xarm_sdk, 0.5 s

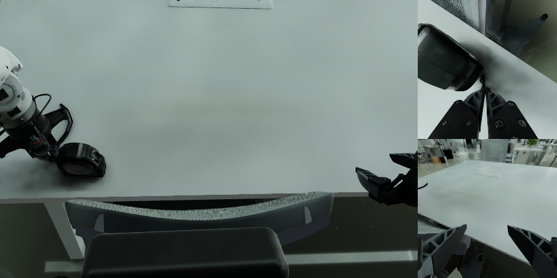R 352 -396 143, 73 33 -60, 39 -92 -2, 80. L 455 255 17, -8 -18 -98, -55 83 -11, 0. Camera -7 12 856, 51 -10 -85, -6 -99 8
right.set_servo_cartesian([351.9, -396.2, 142.6, -177.8, -52.9, 21.2])
right.set_gripper_position(850)
left.set_servo_cartesian([454.6, 254.5, 16.9, -173.7, -9.3, -147.3])
left.set_gripper_position(0)

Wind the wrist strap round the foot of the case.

left.set_servo_cartesian([469.2, 232.9, 15.4, -178.3, -8.8, -162.7])
